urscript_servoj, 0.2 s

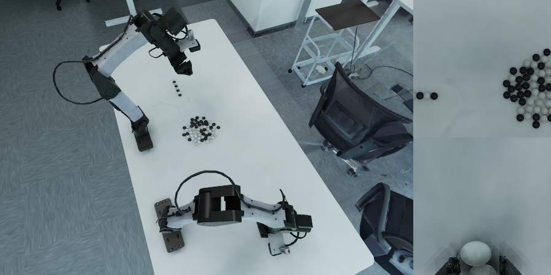R joints -24 122 85 -53 0 75, 357 -389 14, 0 0 -100, -99 17 0, 26. L joints 13 77 98 -84 5 12, 274 282 316, 46 2 -89, 1 -100 -2, 94. Camera 88 -423 994, 18 46 -87, 93 -37 0
servoj([-0.4214, 2.1319, 1.4847, -0.9247, -0.0041, 1.3056]) # right
rq_move(185) # right
servoj([0.2310, 1.3464, 1.7091, -1.4606, 0.0916, 0.2037]) # left
rq_move(0) # left

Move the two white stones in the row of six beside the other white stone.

servoj([-0.4235, 2.1414, 1.4943, -0.9370, -0.0024, 1.3034]) # right
